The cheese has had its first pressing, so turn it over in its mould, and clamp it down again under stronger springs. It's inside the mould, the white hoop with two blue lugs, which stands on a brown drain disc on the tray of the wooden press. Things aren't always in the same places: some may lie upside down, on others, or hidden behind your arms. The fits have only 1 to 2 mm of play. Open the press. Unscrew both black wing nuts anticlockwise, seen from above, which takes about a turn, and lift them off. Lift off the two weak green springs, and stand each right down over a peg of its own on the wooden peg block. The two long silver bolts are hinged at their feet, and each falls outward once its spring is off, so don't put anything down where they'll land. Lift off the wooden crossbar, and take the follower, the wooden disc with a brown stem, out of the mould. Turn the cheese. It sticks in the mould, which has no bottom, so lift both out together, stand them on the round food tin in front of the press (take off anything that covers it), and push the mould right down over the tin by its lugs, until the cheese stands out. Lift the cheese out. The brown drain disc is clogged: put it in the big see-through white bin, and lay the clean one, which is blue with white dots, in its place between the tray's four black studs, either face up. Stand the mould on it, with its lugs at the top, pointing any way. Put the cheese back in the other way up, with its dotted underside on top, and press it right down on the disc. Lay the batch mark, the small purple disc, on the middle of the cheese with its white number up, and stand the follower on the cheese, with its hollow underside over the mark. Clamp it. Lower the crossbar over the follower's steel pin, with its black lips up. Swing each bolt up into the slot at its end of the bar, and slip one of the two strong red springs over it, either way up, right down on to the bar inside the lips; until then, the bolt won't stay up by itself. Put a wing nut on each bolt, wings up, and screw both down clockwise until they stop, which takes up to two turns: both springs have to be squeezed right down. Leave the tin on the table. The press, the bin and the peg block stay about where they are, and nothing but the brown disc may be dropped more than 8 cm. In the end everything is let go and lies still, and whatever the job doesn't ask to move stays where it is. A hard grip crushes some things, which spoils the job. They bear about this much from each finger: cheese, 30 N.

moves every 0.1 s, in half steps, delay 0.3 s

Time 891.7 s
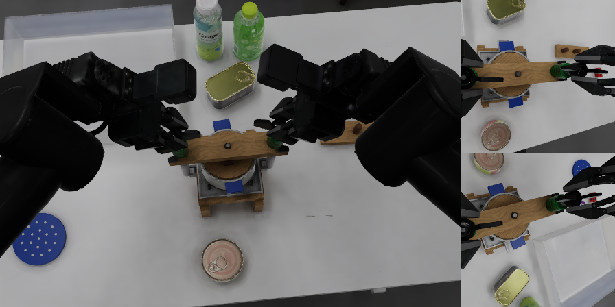C570 R513692334449586508516500599025e590649261 L476694329551586500501500400024e408653253

R558472425500504500490 L428482453
R584514428500506500490 L402504434
R592546443 L401514426
R601574454500506500490 L413538429
R602582460500506500490 L424560434
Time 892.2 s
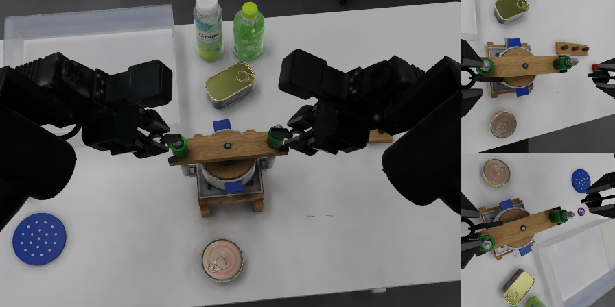C570 R523686323449586510519500598025e600648255 L465687321552586501501500400024e399652247

R602588460498506500490 L444590434
R604588462498506500490 L454606439
R606586462498506500490 L462618438496498500490
R608588463498508498490 L464620440
R608588463498508498490 L464622438
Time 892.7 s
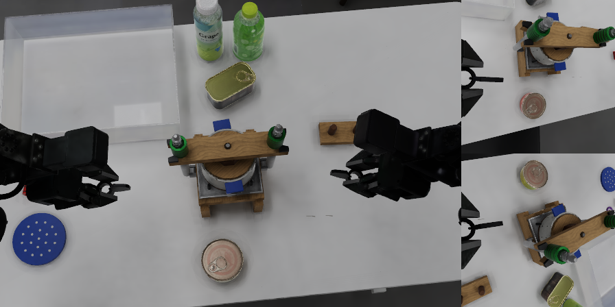C570 R545703315449585512522499598025e615651237 L449700307552586502501502400024e385653229

R606588460496506500490 L464622440
R601588470496506500490 L464624440
R592588481498508498490 L464624438496496502490
R572588501498508498490 L473608449
R555588516498506500490 L484590462
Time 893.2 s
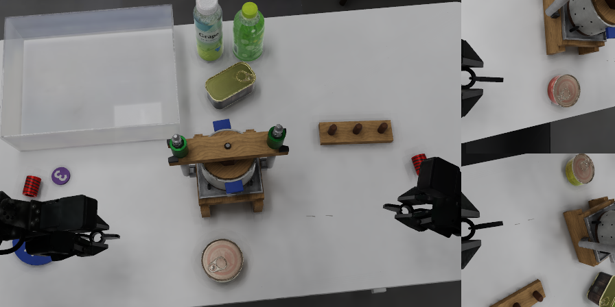C570 R571724306449585514526500597025e624649222 L441729294552585502502502400024e382657216

R534582519 L496560483
R528574519 L499540492
R513554511 L502522500
R504540502 L502516500
R502524500 L502508500
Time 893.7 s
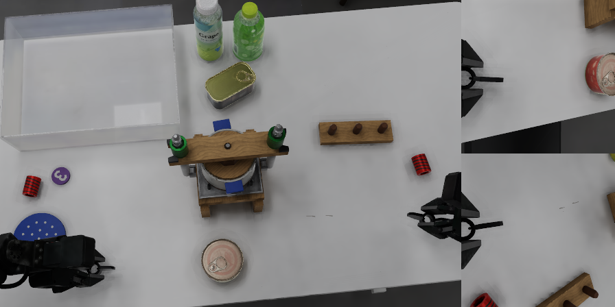C570 R586746309451586516530500595025e619657223 L436751286551586502503500400024e384663211

R500518500
R500508500
hold
hold
hold
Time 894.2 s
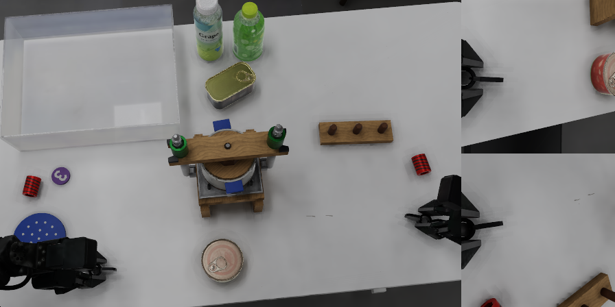C570 R587752310451586516531500595025e615662225 L436753285551586501503500400024e385664212

R500502500500500500531 L502500502500500500532
R500500500500502500531 L500500502500500500532
R500500500500502500525 L500500500500500500526
R500500498500500500508 L500500500500500500508
hold
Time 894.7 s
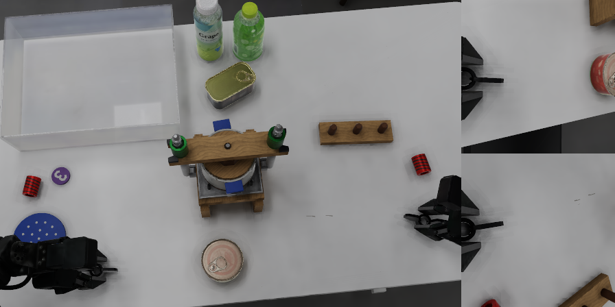C570 R587752310451586516531500595047e615662225 L436753286551586502503500400048e385664212

hold
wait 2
R504486500 L498488500
R506470499 L494476499
R506456499 L490464499
R506450499 L488460499
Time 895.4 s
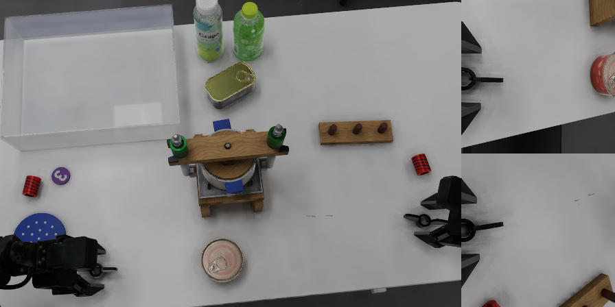C570 R587752309451586516531500595055e616661224 L436752286551586502503500400055e385663211

R506454499 L490462499
R506458499 L490466499
R460448494502506504500 L492470499
R418434494505514507500 L490474499
R387426489507514511500 L494486499
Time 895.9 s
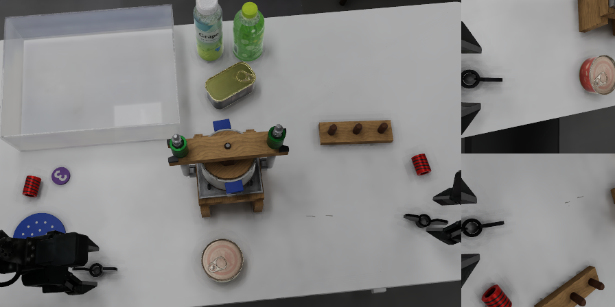C570 R589742309451586516531500595055e620656222 L435744286552586502503500400055e382659210

R381424486507516511500 L496496500
R379422488507516511500
R379420488509516513500
R380420490509516513500
R379422488509516513500
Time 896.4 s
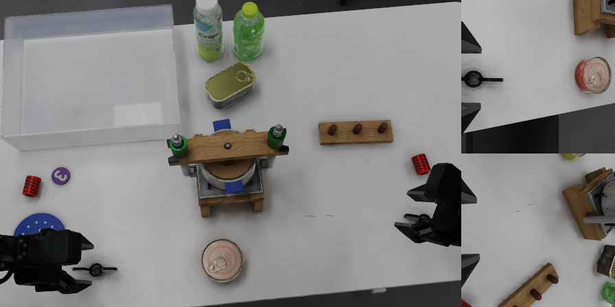C570 R565724307448581529547499588055e623651217 L434740286551586502503500400055e380657209

R383422504509516513500
R390424519509518513500
R400428552511518513500
R408434575511518513500
R422446595509518511500
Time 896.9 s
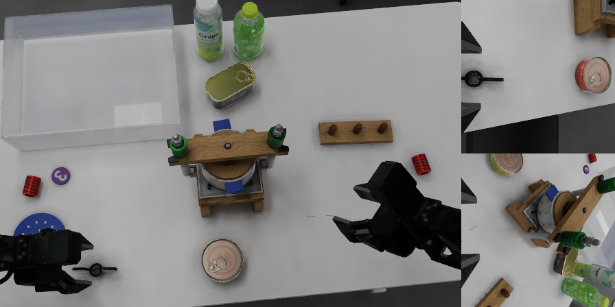C570 R537706307448574543562499578055e616661222 L433740286551586502503500400055e380657209

R428454599507516513500
R450468575505512509500
R467480547503508506500
R486492523e490492519
R493496507e503490510
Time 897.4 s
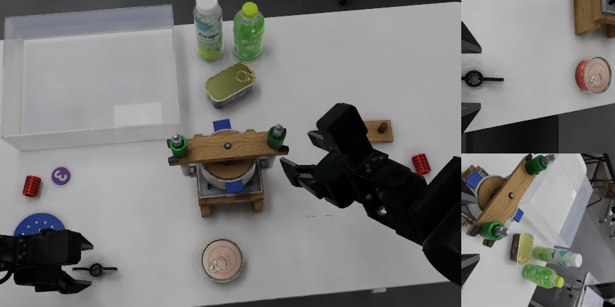C570 R521695326448566555573500569055e598673235 L433740286551586502503500400055e380657209

hold
hold
hold
R492514503
R487526509
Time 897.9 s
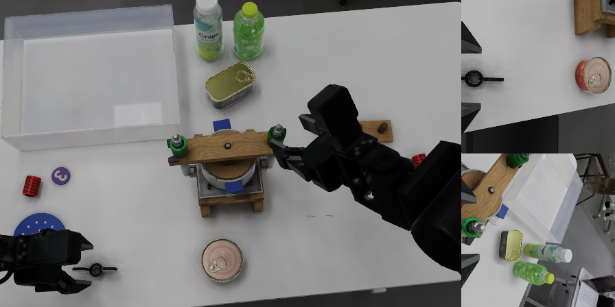C570 R518693330448564557574500567055e594673239 L433740286551586502503500400055e380657209

R483538510
R481540512
R483538512
R483534512
R487524509
R490516503
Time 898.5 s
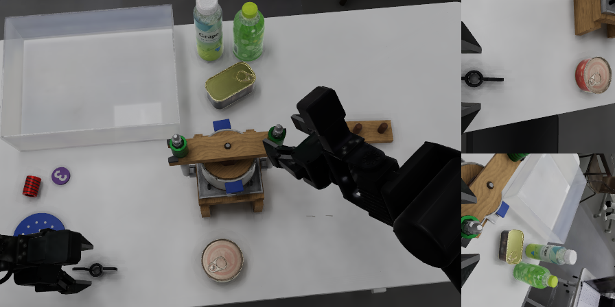C570 R515700334449564557575500567055e593673240 L433740286551586502503500400055e380657209

R494506501
R496502500
hold
hold
hold
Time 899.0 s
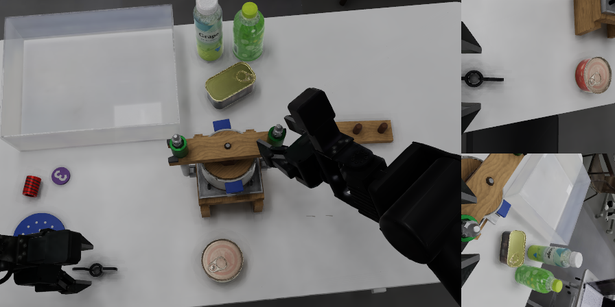C570 R514705335449564557575500567055e591674240 L433740286551586502503500400055e380657209

hold
R498498500500500500460
R498498500500500500460
R498500500500500500469
R500500500500500500486
R500500500500500500486
R500500500500500500486
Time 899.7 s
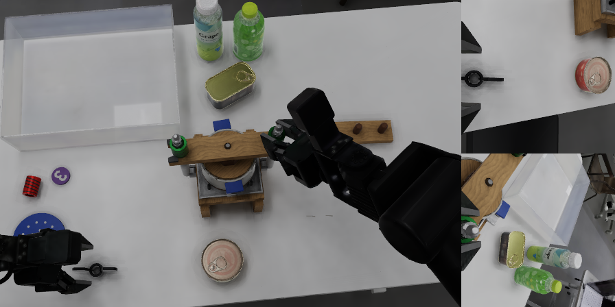C570 R513704335448564557574500567028e591674240 L433740286551586502503500400055e380657209

R500484500
R500468500
R500444502
R498430502
R498426502
R498426504
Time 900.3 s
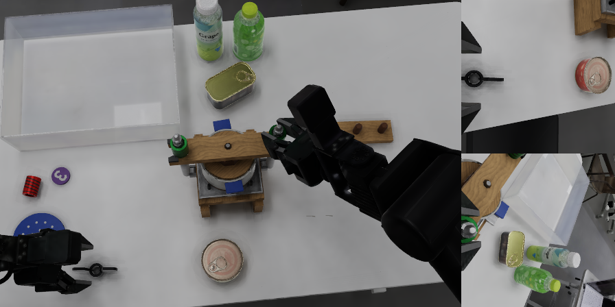C570 R514700335449565557575500567028e590673242 L433740286551586502503500400055e380657209

R500438504
R500448504
R532460497502504500490e530476503
R565462490502506500490e558472488
R612468487502512498490
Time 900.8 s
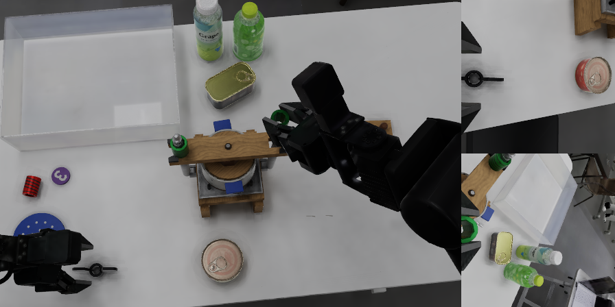C570 R513686335449565556574501567028e591670245 L433740286551586502503500400055e380657209

R625472478502514500490
R626490482500514498490
R616502487500514500490e587460434
R599530500500514500490e573464435
R593554513500514496490
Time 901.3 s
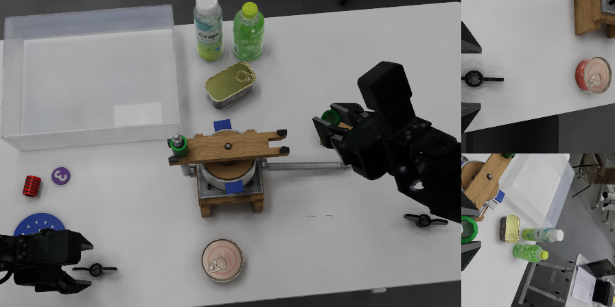C570 R537679330454565561580500561028e603665238 L433740286551586502503500400055e380657209

R568586521498512500490
R559602532498512500490
R549622535496512500490
R544624541498512500490
R540626540496512502490
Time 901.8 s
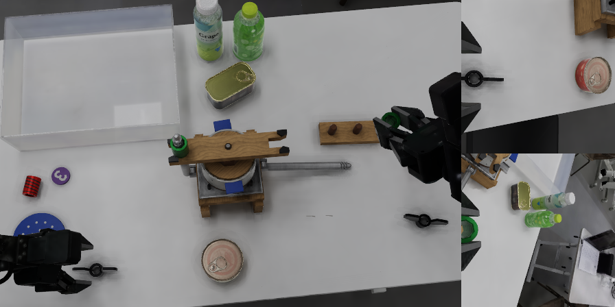C570 R556690335460563566585499552028e614661227 L433740286551586502503500400055e380657209

R542626540496512502490
R542616540498512502490
R540610538498512502490
R529578529498508500490
R518550518498506500490
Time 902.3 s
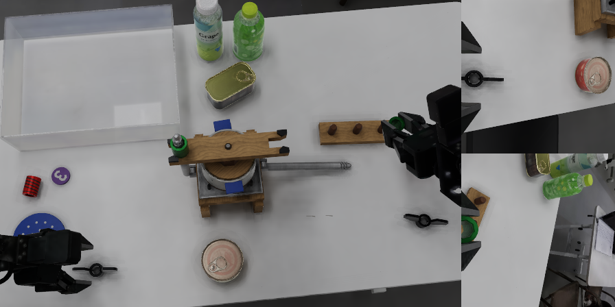C570 R569722347468564570591500542028e607668228 L433740286551586502503500400055e380657209

R509518513
R502506504
hold
hold
hold
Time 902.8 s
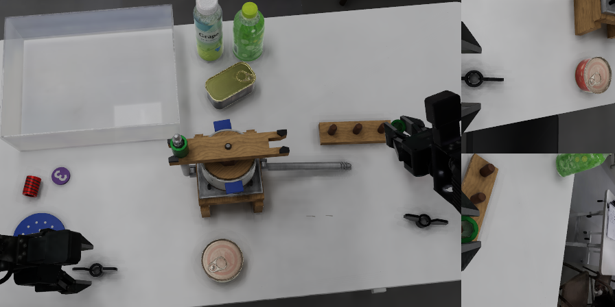C570 R573734351471565571593500537028e601672231 L433740286551586502503500400055e380657209

R492498515504500500490
R487498529506500503490
R485506525
R494510518502500500490
R497514508
R498516502
R500518498
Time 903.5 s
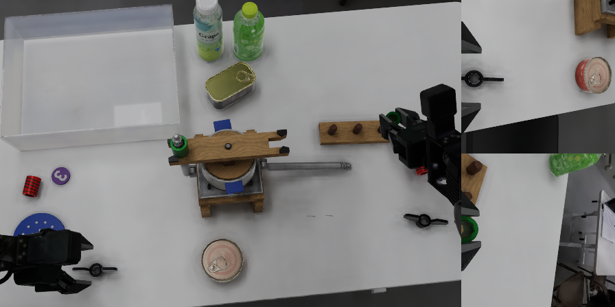C570 R571734355471562573593500537028e599673234 L433740286551586502503500400055e380657209

R500518500
R500518500
R500518500
R500524500
R500528500
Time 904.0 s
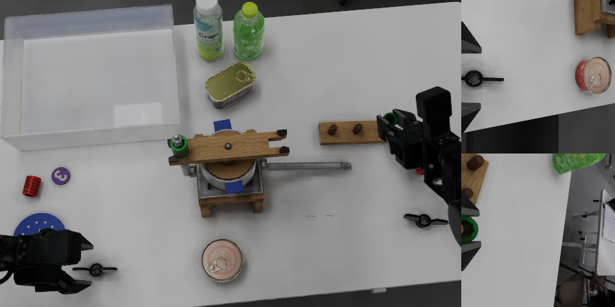C570 R571738356471562573593500537028e596674235 L433740286551586502503500400055e380657209

R500526498
R500520500
R500510500
hold
hold
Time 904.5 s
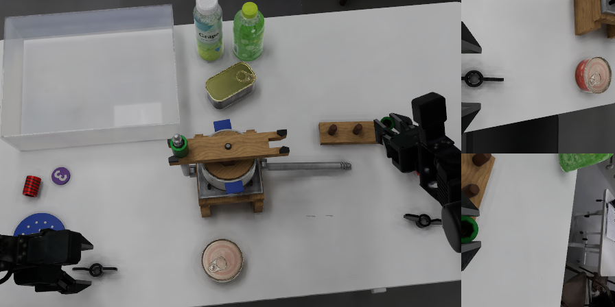C570 R571744356471562573593500537028e594675236 L433740286551586502503500400055e380657209

hold
R500500500500500500524
R500500500500500500524
R500500500500500500520
R500500500500500500506
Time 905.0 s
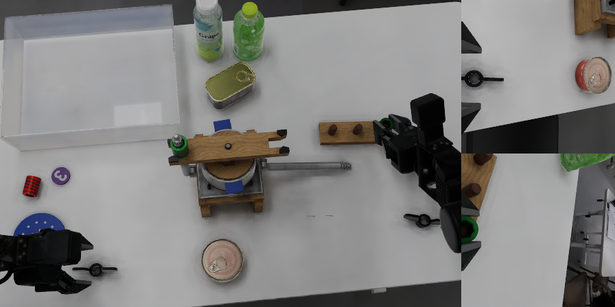C570 R571744356471562573593500537030e593675237 L433740286551586502503500400055e380657209

hold
hold
hold
hold
R502486496
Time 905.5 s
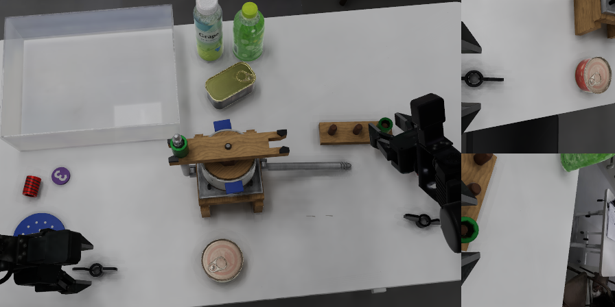C570 R571744356471562573593500537051e594675236 L433740286551586502503500400055e380657209

R503472490
R509462489
R509460487
R503458486
R497456486502498500500
R458438480504494502500
R424422474504492502500
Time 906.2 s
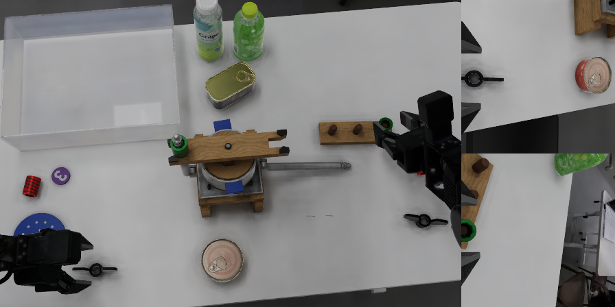C570 R571736353471562573593500537051e599673233 L433740286551586502503500400055e380657209

R400412472506488505500
R402410470508488503500
R406410471508488503500
R402410470506486503500
R402416472506488503500
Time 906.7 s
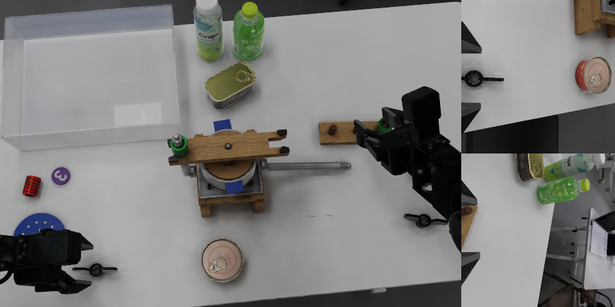C570 R556720348465559572590501543051e602672229 L433740286551586502503500400055e380657209

R396418474508488505500e466518515
R392434471508488505500e456524516
R389444469508488505500
R383462466506488503500
R377476462504488502500
